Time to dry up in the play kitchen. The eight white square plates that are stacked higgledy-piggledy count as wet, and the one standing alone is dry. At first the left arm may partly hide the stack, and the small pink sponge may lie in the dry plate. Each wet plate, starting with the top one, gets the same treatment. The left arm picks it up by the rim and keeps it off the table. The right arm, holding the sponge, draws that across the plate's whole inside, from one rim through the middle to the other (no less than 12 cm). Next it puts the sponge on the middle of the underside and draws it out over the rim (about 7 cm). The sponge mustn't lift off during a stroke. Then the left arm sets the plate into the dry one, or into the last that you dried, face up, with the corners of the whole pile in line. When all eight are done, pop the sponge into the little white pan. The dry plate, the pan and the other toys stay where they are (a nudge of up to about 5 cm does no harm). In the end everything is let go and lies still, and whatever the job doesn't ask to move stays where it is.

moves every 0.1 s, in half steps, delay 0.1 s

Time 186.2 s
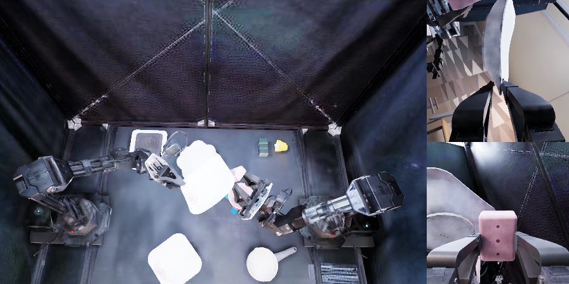C565 R514720324437450560445474421035 L479721318574459447465409521008

R466482448517496507490 L499482502485504489494
R460480439519494509490 L498480499485506487494
R471486454514496508490 L500488503487504491493
R474490464511498505490 L501490506489502495493
R475490470511500505490 L503490507489500495493
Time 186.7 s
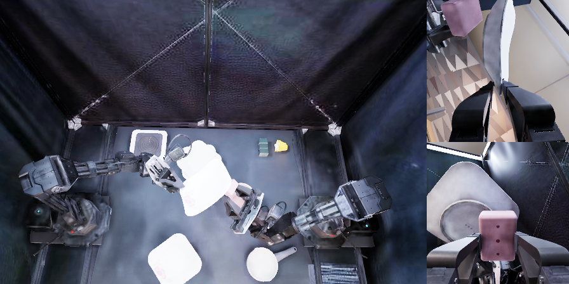C565 R507716314438440551451478416035 L479717314567449446460414531008

R476490472509500504490 L503492507491500496493
R480492476508498503490 L500494507491502496493
R485494479508500503490 L500494510492500497494
R489496485506500502490 L502498511492500497494
R489498487506500502490 L502498514494498498494
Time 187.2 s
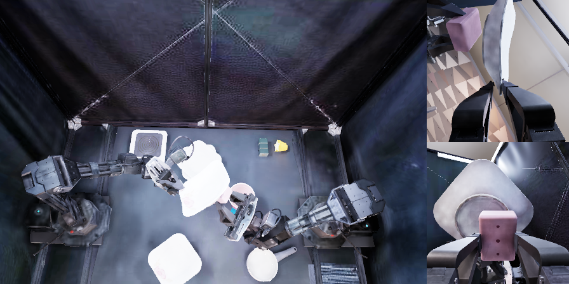C565 R503713308440435547453481414035 L479715313563444446457417536008

R491498489 L502498511494498498494
R491500489506502499490 L502498511
R491498489504502501490 L502500511494500498494
R493502493 L502502511
L502502514
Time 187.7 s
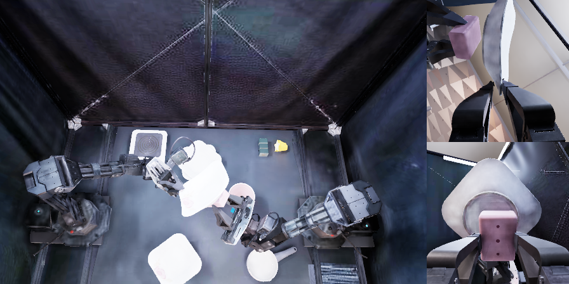C565 R501711305440433544455482413035 L479714312561442447456419539008

R500506503 L501502516
R500504503 L501502516
R500504503 L501502516
R502504501 L502504514
R500504503 L501504513
L500502510
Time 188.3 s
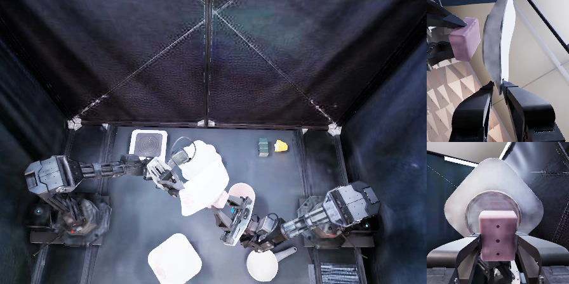C565 R500711305441433544454483413035 L479714312561441447456419540008

L500502507
L499502504
hold
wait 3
R489490505500498500490
R476480510498496499490
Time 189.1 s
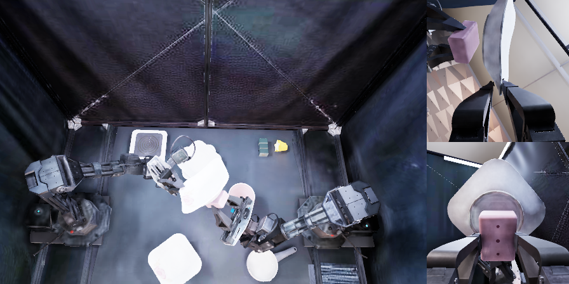C565 R500712305441433544454483413035 L479714314561441448456420540008

R468474514496496495490
R470472518495496494490
R481472513493496490490
R493470510489496487490
R504464505491496489490
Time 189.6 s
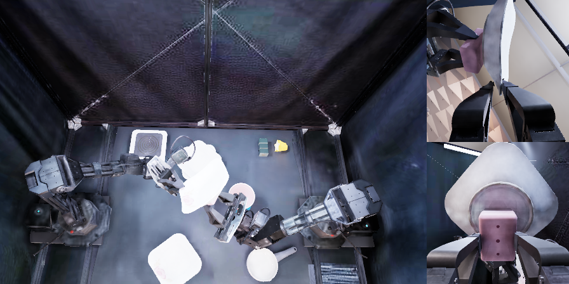C565 R494710307434440544455485412035 L479714314561441448456420540008

R512458501493496493490
R519448494493496490490
R524442490492494487490 L502502497
R531434488487492483490
R531430491487492481490
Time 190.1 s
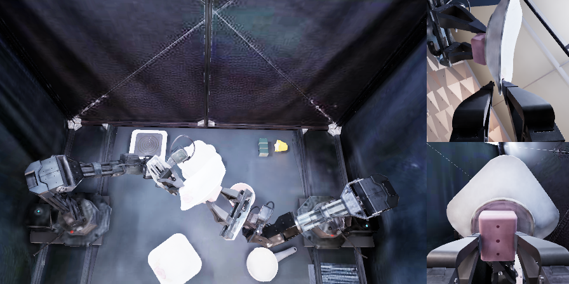C565 R496703307426451546455486412035 L479713314561440448455420540008

R530422497484492478490 L502502497
R529414501482492477490
R521408508481492479490
R512414514479492478490
R505414521482496484490
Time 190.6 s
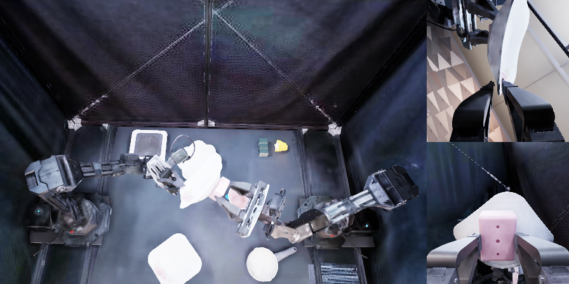C565 R501690306415474546456488411035 L479714314562440449455420540008

R500410527484498491490
R502408528487500498490
R507410527489500502490
R521438512480506498490 L493516475505498511494
R532464501471512492490 L489534455508494520494
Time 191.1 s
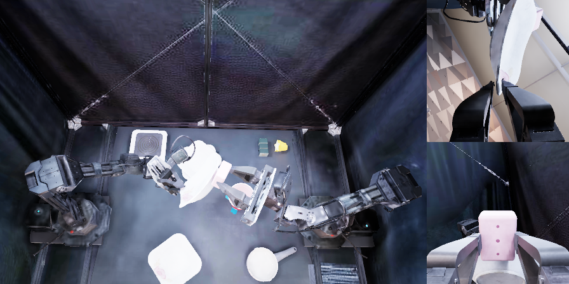C565 R502674311413486547455484412035 L479715314563442448457419539008

R530496492467510491490 L480544436511494523494
R519522487470502490490 L476546431512494524494
R513530492474498491490 L477546436512494524494
R512538497474496491490 L477546439512492524494
R513544499473494493490 L477548439512492524494
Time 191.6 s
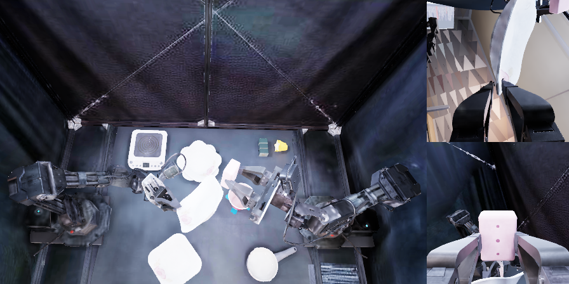C565 R507677311415504553449469420035 L476726301575460447473409530008

R512554501473494493490 L477550439511492525494
R506536502482496497490 L485532459508496516494
R504540505481498496490 L485534462507496517494
R506548505478498494490 L481540459510492520494
R507560507473500493490 L477550446511492525494
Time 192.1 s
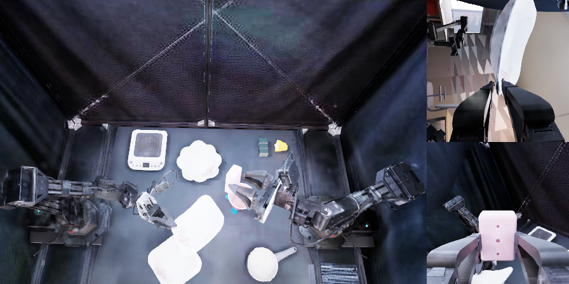C565 R510687311414518548450459424035 L472736289582478447488403521008

R509566509471502492490 L468554445513494527494
R510568507471504492490 L463560456513494529494
R507564507474504491490 L465556467513494527494
R508566506474506488490 L460558471514494528494
R509570509472508487490 L456562475516494529494
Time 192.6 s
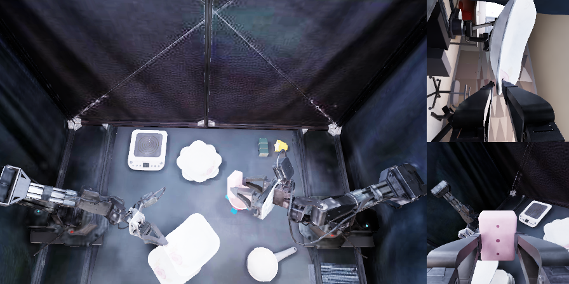C565 R512701312417534544445448435035 L464748279586502450508401510008

R509564509477508488490 L458558479514496525494
R510564507477510488490 L460556481512496524494
R510562507477512488490 L461554482511496525494
R509560509479512488490 L464550481510496524494
R503540507487508491490 L477534488505498516494
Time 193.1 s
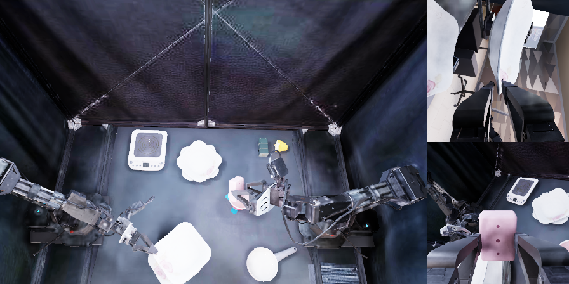C565 R515716313424550541435443449035 L455760275586523454526403499007

R501534506489508492490 L484526491503500512494
R501532506490508493490 L491518496503500507494
R500532507491508491490 L492516494504500505494
R500528507493506493490 L490514493504502505494
R499524504494506495490 L493512493504502505494
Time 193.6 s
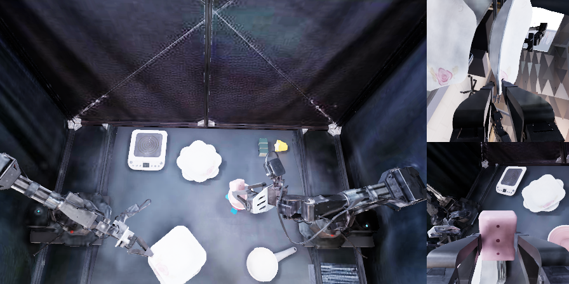C565 R516723314430558540429444457035 L451764273584531456533406497007

R499522504494506495490 L495510496
R498520503495504496490 L496510495502500504494
R498520506496504495490 L495510494
R496518505496504495490 L495510494502502504494
R496512502 L498506496
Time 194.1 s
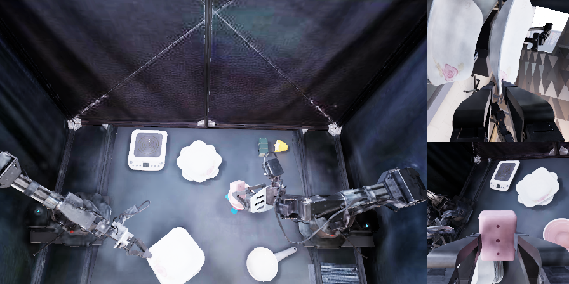C565 R517727314433563540426445462035 L450766272583534456536407496007

R496506505 L500506500
R495502504
R495502504
R495500504 L502504501
R495500504 L502504501
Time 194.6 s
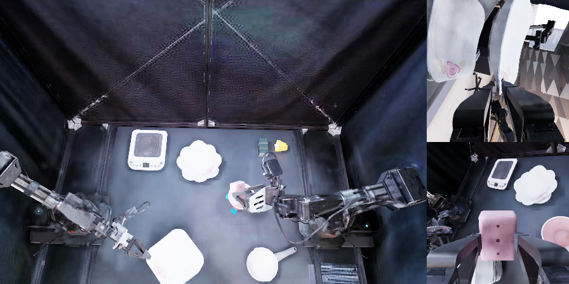C565 R517728314434564539425446463035 L449766272582535455536407495007

R495500504
R496498502
R497496500
hold
hold
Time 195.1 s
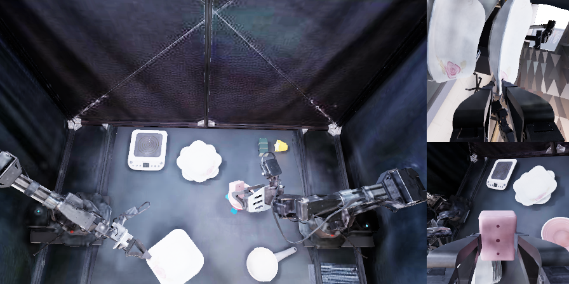C565 R517728315434564540425446463035 L450767272582535455537407495007

L500516500504500505494
L500532497506502509494
R498496499 L499548494508504513494
L496552495508504513494
L498544496507504510494
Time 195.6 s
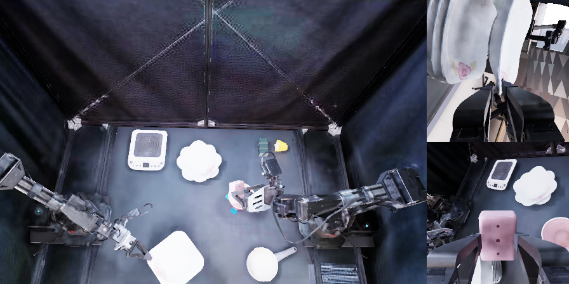C565 R517728315434564540425446463035 L449772271580541455541409491007

L498536499504502508494
L497532500
L497526500
L497520500500502503494
L498516499
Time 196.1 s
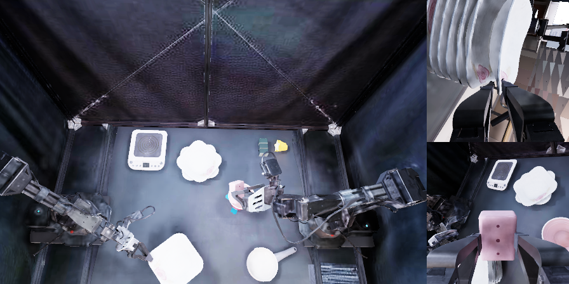C565 R517728315434564540425446463035 L449780271577546455545412488007

L500516500
L499516502
L499512502
L499510502
L497506500
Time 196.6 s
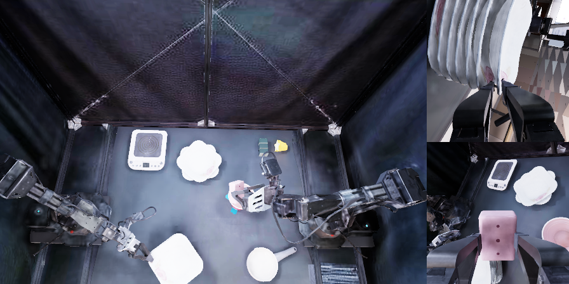C565 R517728315434564540425446463035 L449783271576546455546412487007

L497504500
L497504500
L497504500
L496502499
L497504500
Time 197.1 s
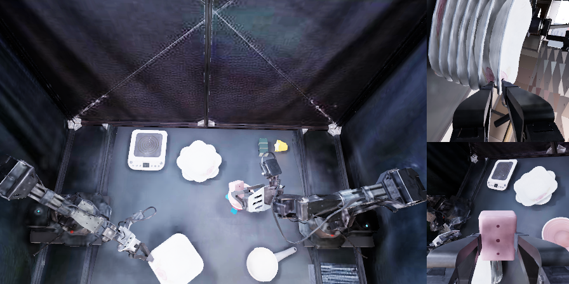C565 R516728315434564540425446463035 L449783271576546455546412488007

L497504500
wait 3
R503512502497504498490 L498500499500498500514
R505524504492506494490 L501498498500498500508
R508540503488510489490 L494496498500500500505
R511552508487512483490 L483498500
R513562509485516479490 L471496499
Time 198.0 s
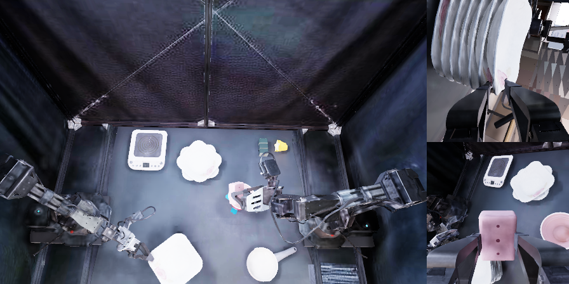C565 R517731314437568539422446468035 L449783271577546456546412488015

R516568509484518478490 L463496500
R517570510484518478490 L460484501496498495500
R519572509485518477490 L462472505495498494500
R519570509484520474490 L478462516490490493508
R519570509484520474490 L495458531489482495508
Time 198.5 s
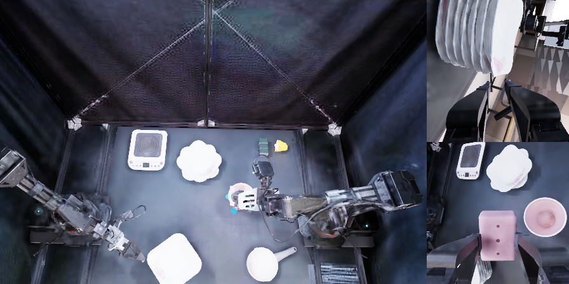C565 R519744316453580537412456484035 L442779272579542456541410488017

R519564509486520475490 L516470549490472497505
R517558507486518478490 L530480561489464502500
R514540505490514483490 L528490550493472503500
R512534504492514484490 L536486556494468501500
R511534505492514484490 L543482563496464499500
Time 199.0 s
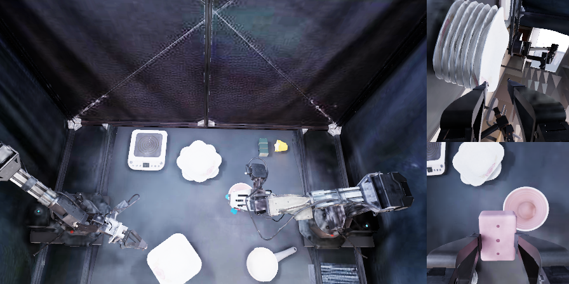C565 R522757317472590534404471498035 L445775283587539470541409500022

R511532505492512487490 L540482557497468500500
R511528505492512487490 L543484561498468503500
R510528503492512484490 L545484565498464503500
R509524504494512488490 L539488555498468503500
R509520504495510489490 L542484558498468503500
